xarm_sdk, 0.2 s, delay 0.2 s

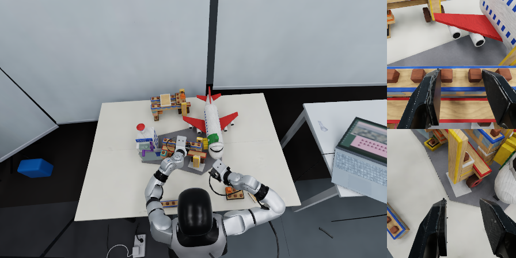R 264 -101 178, 58 53 -62, 69 -72 3, 36. L 442 30 159, 83 -23 -50, -27 -96 0, 45. Camera -83 6 1153, 52 -3 -85, -9 -100 -2
right.set_servo_cartesian([264.3, -100.6, 177.9, 177.2, -51.8, 45.9])
right.set_gripper_position(380)
left.set_servo_cartesian([442.0, 29.9, 159.4, 179.6, -60.1, -15.2])
left.set_gripper_position(483)

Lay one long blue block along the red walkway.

right.set_servo_cartesian([264.3, -100.6, 178.0, 177.2, -51.8, 45.9])
right.set_gripper_position(386)
left.set_servo_cartesian([443.1, 29.2, 163.2, 179.5, -60.8, -15.1])
left.set_gripper_position(623)
